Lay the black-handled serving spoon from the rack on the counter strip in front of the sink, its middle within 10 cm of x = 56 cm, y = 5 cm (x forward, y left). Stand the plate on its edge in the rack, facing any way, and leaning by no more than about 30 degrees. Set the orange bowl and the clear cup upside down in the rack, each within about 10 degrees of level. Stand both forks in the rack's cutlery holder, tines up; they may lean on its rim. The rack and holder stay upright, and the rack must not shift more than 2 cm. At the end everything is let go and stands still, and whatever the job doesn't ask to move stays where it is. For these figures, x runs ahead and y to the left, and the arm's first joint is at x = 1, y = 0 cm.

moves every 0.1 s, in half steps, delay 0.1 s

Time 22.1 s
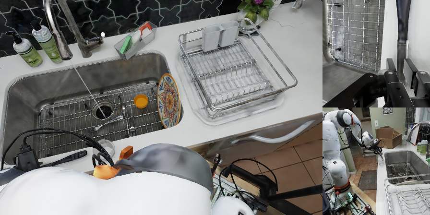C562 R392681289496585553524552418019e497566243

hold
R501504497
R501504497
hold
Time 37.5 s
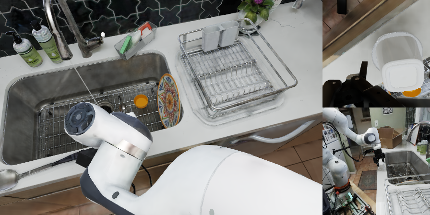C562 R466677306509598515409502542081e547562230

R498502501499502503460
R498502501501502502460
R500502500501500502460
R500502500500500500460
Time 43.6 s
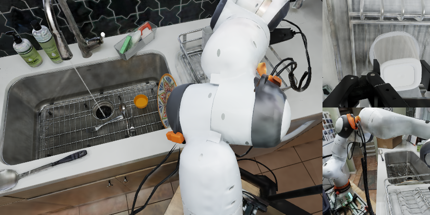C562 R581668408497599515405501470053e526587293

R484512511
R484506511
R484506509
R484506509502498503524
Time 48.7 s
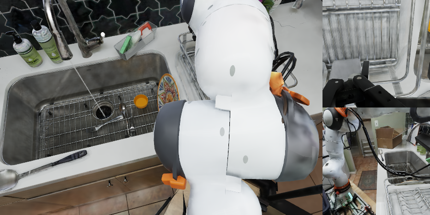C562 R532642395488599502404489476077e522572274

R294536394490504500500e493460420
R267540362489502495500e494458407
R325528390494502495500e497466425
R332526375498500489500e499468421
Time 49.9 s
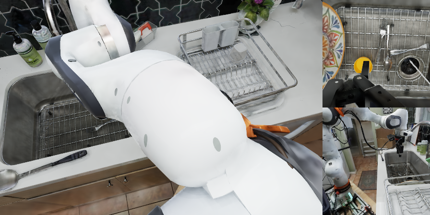C562 R461653347503600493404501474077e518562249

R513502508
R507502507
R502502506
hold
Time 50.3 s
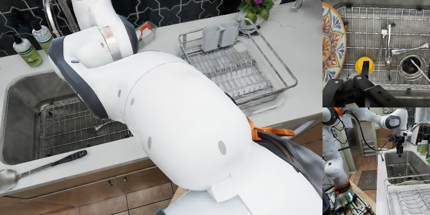C562 R462654347502600494403501475077e519562248

hold
hold
hold
hold
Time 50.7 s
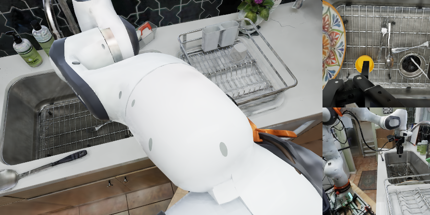C562 R462654348502600495403501475077e519562248

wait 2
R503514505497474492500
R506528508495448486500
R510552515491412477500
R509570520488386469500
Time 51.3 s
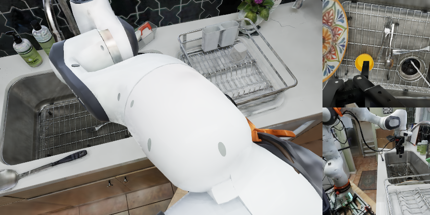C562 R464655348506600496408504461077e518562248

R510580525486370466505
R505584528485364464505
R501582533485360464505
R503582532486360466500
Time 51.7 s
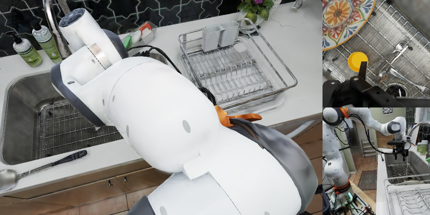C562 R467666350525597502452514414082e514564253

R504582531488358465500
R506582530488358465500
R503594537487368467500
R499606544488378469500
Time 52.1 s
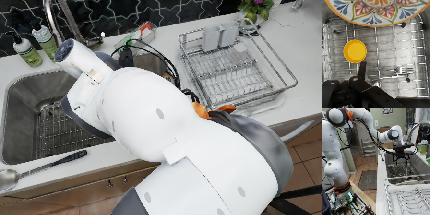C562 R468678356535592519523511403083e510565257

R494618558489408476500
R490628570490434482500
R486630585493462490500
R481630596495480493500
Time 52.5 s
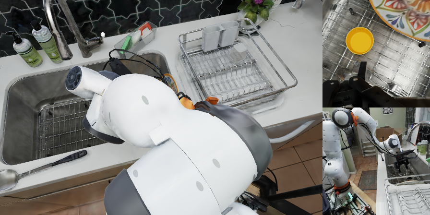C562 R468694361533589532566502425083e507569263

R478616598499492496500
R475606595
R478582581
R480564567
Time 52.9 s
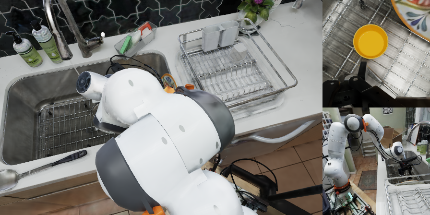C562 R466710370533589532570500429083e500578275

R486538551
R490520538
R494510531
R495506525
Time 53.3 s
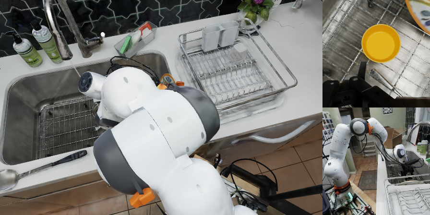C562 R464715375533589532570499429083e497583280

R498506521
R498508518
R499508513
R497506507
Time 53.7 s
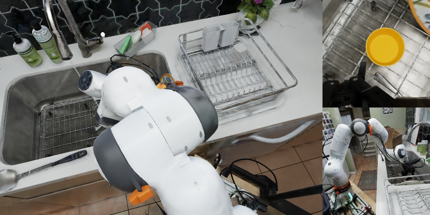C562 R464716377533588533570500429083e497584281

hold
hold
R498496497
R499496496
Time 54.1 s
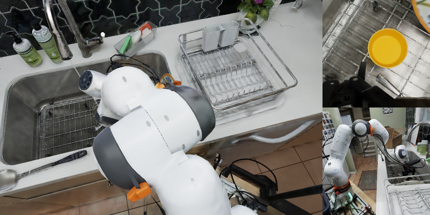C562 R464717378533588533570500429083e496585282

R502496496
R502496496
R504496495
R502496496
R502496496
R502496496
R502496496
R502496496
R502498496
R504498495
R504498495
R504500495
R504500495
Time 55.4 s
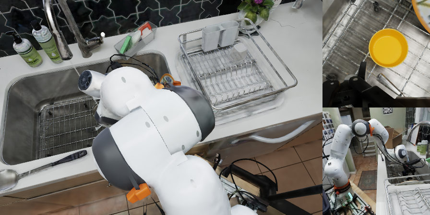C562 R464716378533588533570500429083e496585282

R502500496
hold
hold
hold
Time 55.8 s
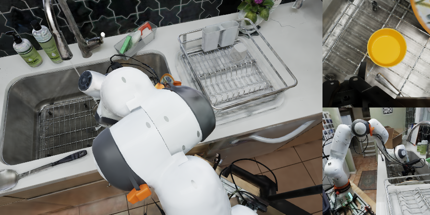C562 R464716378534588533570500429083e496585282

hold
R507518510
R511536519
R517558532
R519576542
R514580549
R506578552
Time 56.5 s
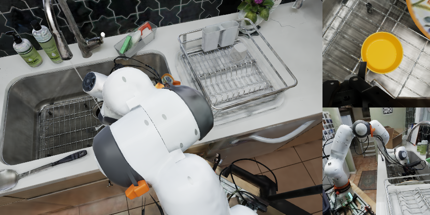C562 R468721378536588532569498428083e495587283

R503572551
R501564548503496505500
R500562546503496505500
R501560543503496505500
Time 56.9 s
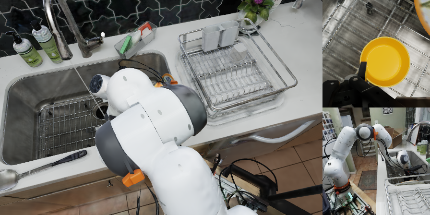C562 R471729382536588532569498428083e494593288

R501556540502498506500
R500554539
R498542536503498505500
R493532532503496505500
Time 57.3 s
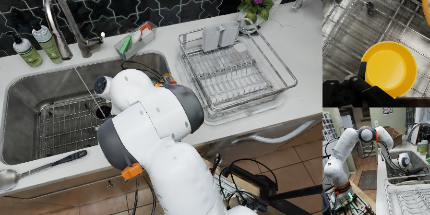C562 R473734384536588531569498428083e493596291

R489524527502496503500
R490522521
R490522521
R491522518
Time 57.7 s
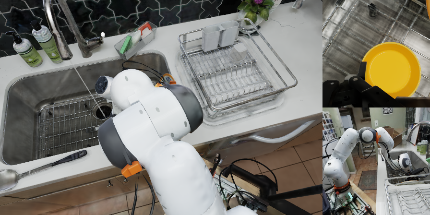C562 R473735385535588532569498428083e493598292

R492522517501498504460
R495518513501498504460
R500512507499498503460
R498504504498500501460
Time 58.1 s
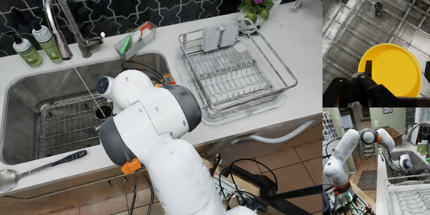C562 R472738387534588533570500428066e493600293

R496494501500500500460
R494490499500500500460
R498492494499500498460
R502494492499500498466
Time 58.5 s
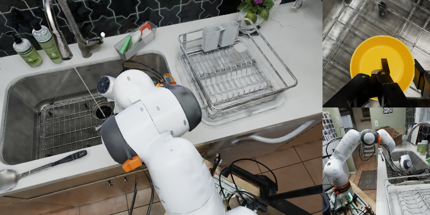C562 R471739389533588533570501429029e493601294

R504494492499500498475
R504494492499500498484
R504496492499500498492
R506496491499500498492
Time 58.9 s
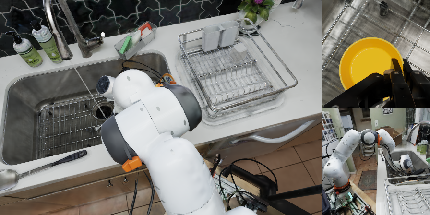C562 R471738389533588533570501429008e493601294

R506498491499500498492
R506498491
R504498492
R504498495
R502500496
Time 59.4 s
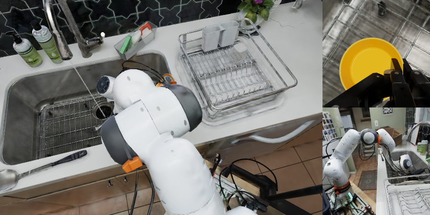C562 R471738388533588533570501429007e493600294

R503500498
hold
hold
hold
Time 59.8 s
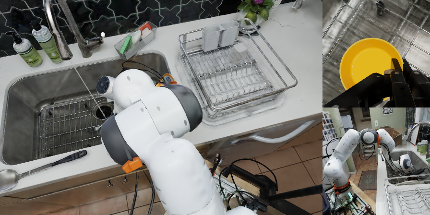C562 R471738388533588533570500429007e493600293

hold
hold
hold
R499502503500500500540
R499502503500500500540
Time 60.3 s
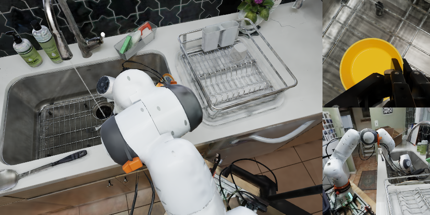C562 R472738387533588533570500428008e493600293

R499502503500500500540
R496500505500500500540
R496498508501500502540
R496498508501500502540
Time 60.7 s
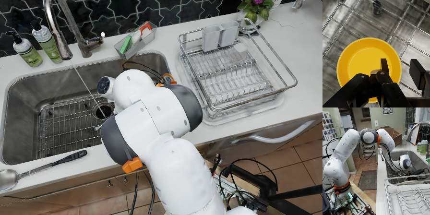C562 R472738387534588532570499429039e493600293

R495498506501500502540
R493498507501500502535
R495498506501500502526
R496500505501500502518
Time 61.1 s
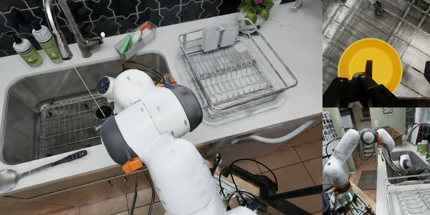C562 R472738387534588533570500429074e493600293

R497502502500500500509
hold
hold
hold
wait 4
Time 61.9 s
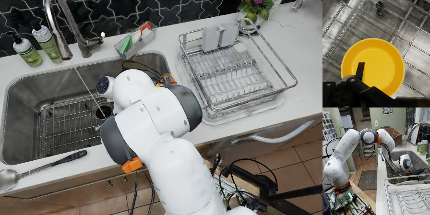C562 R472738388534588533570500429088e493600293

R494480495
R487460487
R478438481502496499500
R471418476503492498500
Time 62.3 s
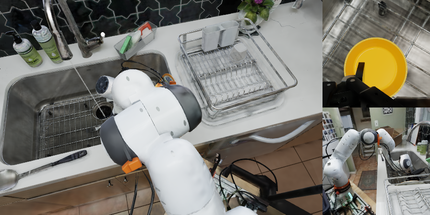C562 R470737388533588534571500429088e493600293

R465420481507482493500
R464428486509470489500
R474448491511468488500
R485464496511470488500
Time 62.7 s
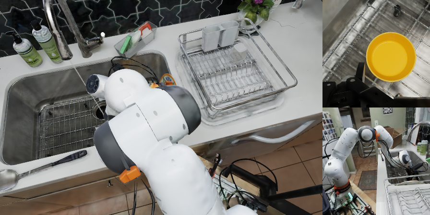C562 R463727389532586540577501436088e492596289

R498478494507480493500
R504486492503488498500
R508488490503494501500
R508488490
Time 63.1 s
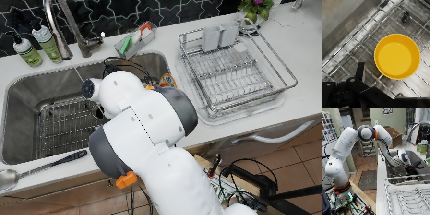C562 R461725389532583546582499443088e490595287

R506488488
R506490488
R506490488
R505490489
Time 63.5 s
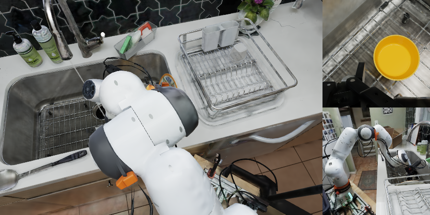C562 R461725389531583547584499445088e490594287

R503492493
R499496496
hold
hold
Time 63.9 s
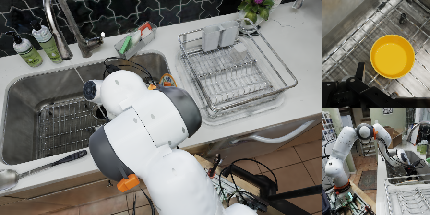C562 R462723388531583547584500445088e491592286

R498504501
R498504504
R498504504
R498504504
R498504504
R498504504
R498504504
R498504504
R498504504
R498504504
R498502504
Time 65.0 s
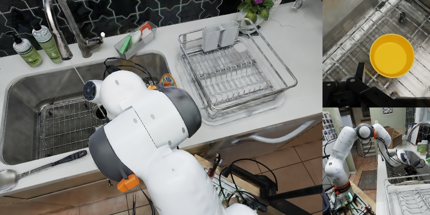C562 R462723387531583547583500445088e491592286

R498502504
R498500504
hold
hold
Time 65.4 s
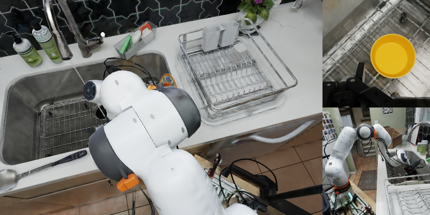C562 R462724388531583547583500445088e491593286

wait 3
R507514507
R513528515
R515538521
R518544526
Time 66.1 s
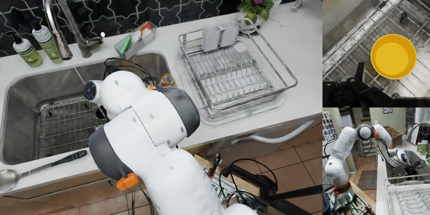C562 R462725388531583547583500445088e491594287

R516546530
R517544532
R514540531
R514538531
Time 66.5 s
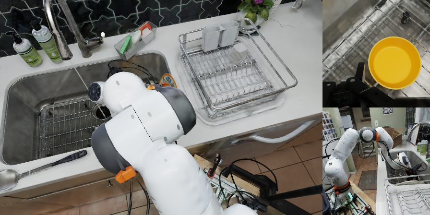C562 R465732391532583546583499445088e490598290

R512534528
R511530526
R508520522
R504512517
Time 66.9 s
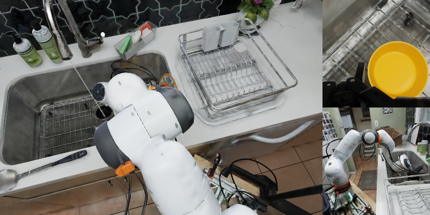C562 R466737394532583546583499445088e489603293

R501504512
R501500509
R502500506
R502500506
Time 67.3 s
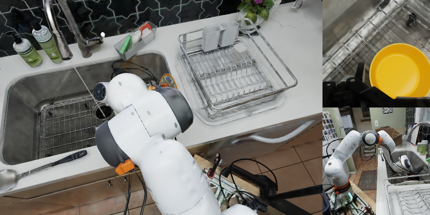C562 R466738395532583547583499445088e489604293

R503500505499500503460
R503500505498500501460
R502500503500500500460
R500502500500500500460
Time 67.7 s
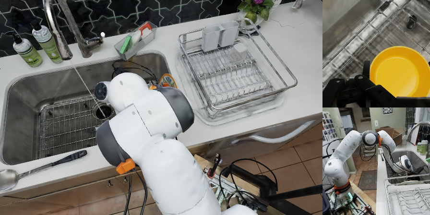C562 R467737396531583547583500444074e490604294

R498502497499498498460
R498502497500498500460
R498502497500500500460
R498502497
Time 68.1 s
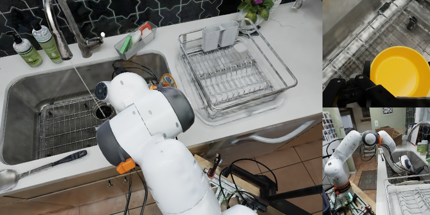C562 R467737396531583547583500445074e490604294

R498502497
R498502497
R498502497
R498502497
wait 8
R496480491
R493456483
R487430467
R488404455
R494380421
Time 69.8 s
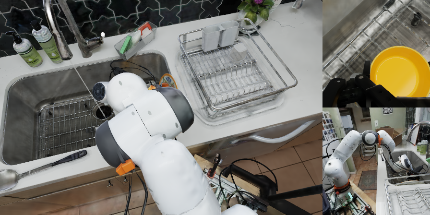C562 R463735395529583548584502445074e490602292

R498366392
R504356364
R507350345497502495490
R515336349497500495490
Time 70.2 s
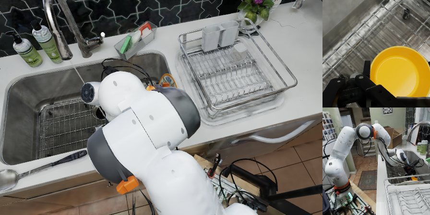C562 R459721384529583548584502446074e492590283

R521324357496498498490
R529310383496496498490
R535302403496492498490
R540310414495490496490
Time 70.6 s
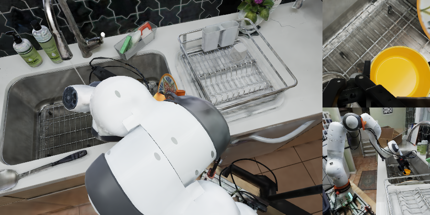C562 R456698368529582549584503447074e500574267

R542324416495490496490
R542362396495490496490
R540392375495490496490
R542436342493492497490
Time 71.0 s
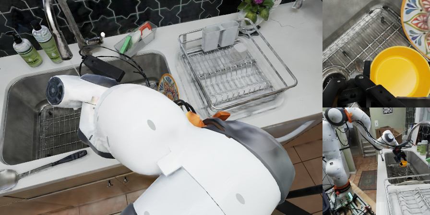C562 R458675359527582551586503450074e512564251

R542466318493494497490
R543490305495496496490
R547500303
R546504320
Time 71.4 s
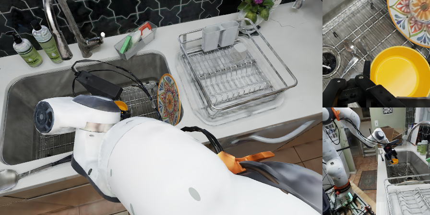C562 R459671337526582550588501453074e522560237

R545502340
R543504376
R540508402
R536516429
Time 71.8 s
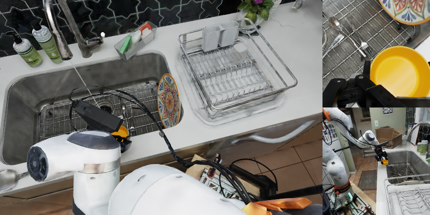C562 R461673315526582550588501453074e531560226

R531526447
R526534463
R520540476
R513540487
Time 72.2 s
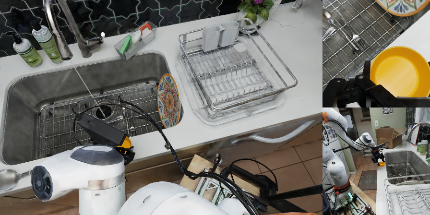C562 R464677308527582550588500452074e533560224

R508540494
R507528500
R507516503
R508506504
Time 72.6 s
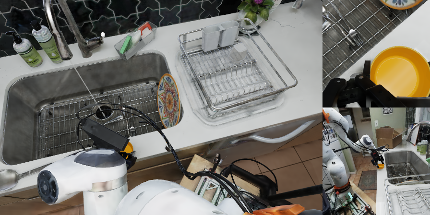C562 R464683306527583549588500452074e531560225

R506498505
R507496507501498502514
R509496506501498502514
R508496504501498502514
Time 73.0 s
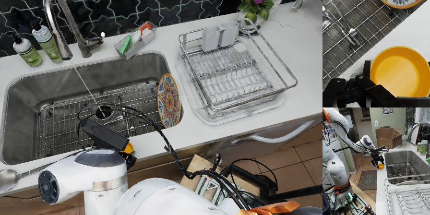C562 R464684306527583549588500452077e531560226

R508496502500498500508
R504496499
R503496498
hold
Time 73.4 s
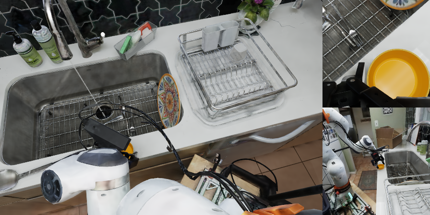C562 R465683307527583549588501452087e531560225

hold
hold
hold
hold
